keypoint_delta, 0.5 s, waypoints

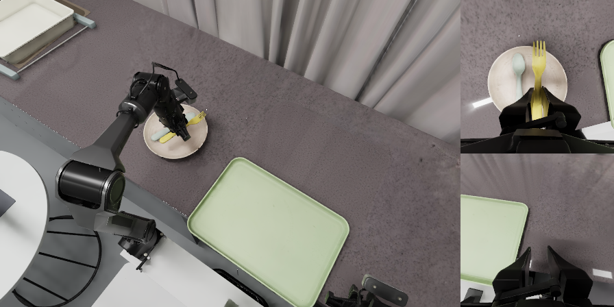R 285 711 25, 26 78 58, 91 0 -41, 29. L -150 727 459, 11 98 15, 60 5 -80, 14. Camera 802, 0 89 46, 100 0 0

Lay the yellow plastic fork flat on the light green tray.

R500500500496500502504500498 L639499423498500489535501474
